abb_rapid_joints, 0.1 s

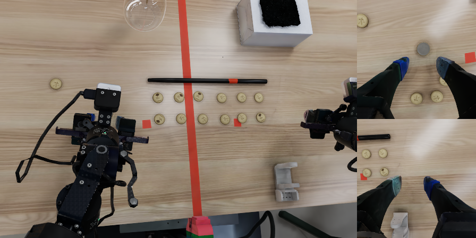R joints -6 40 -10 92 41 -13 -48, 287 -262 93, 49 -3 -87, -6 -100 0, 33. L joints -9 -36 41 76 -44 15 28, 297 190 28, 53 -6 -84, -13 -99 -1, 44. Camera 151 201 701, 20 -24 -95, -6 -97 23
T_ROB_R: MoveAbsJ [-6.0,40.3,-9.9,91.8,40.9,-13.2,-47.6], vmax, fine, tool0;
T_ROB_R: g_MoveTo 33.3;
T_ROB_L: MoveAbsJ [-8.7,-35.8,41.3,76.0,-44.2,15.2,27.7], vmax, fine, tool0;
T_ROB_L: g_MoveTo 44.1;

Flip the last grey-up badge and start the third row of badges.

T_ROB_L: MoveAbsJ [-9.0,-35.4,41.4,75.4,-44.0,14.4,26.9], vmax, fine, tool0;
T_ROB_L: g_MoveTo 44.6;
